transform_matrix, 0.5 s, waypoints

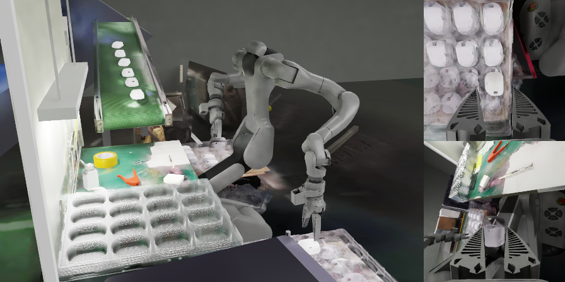R 178 -86 358, 25 70 -67, 13 -71 -69, 62. L -10 541 131, -1 0 -100, -10 -99 0, 94. Camera 883 1744 1064, -33 -88 -34, -94 35 0
right matrix: 0.959 0.134 0.248 0.178 -0.080 -0.713 0.697 -0.086 0.270 -0.688 -0.673 0.358; gripper: 0.062
left matrix: 0.995 -0.104 -0.010 -0.010 -0.104 -0.995 0.002 0.541 -0.010 -0.001 -1.000 0.131; gripper: 0.094

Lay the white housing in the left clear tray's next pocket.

right matrix: 0.740 0.476 0.476 0.340 0.056 -0.748 0.662 -0.025 0.670 -0.463 -0.580 0.362; gripper: 0.057
left matrix: 0.995 -0.103 -0.011 -0.010 -0.103 -0.995 0.002 0.542 -0.012 -0.001 -1.000 0.131; gripper: 0.096
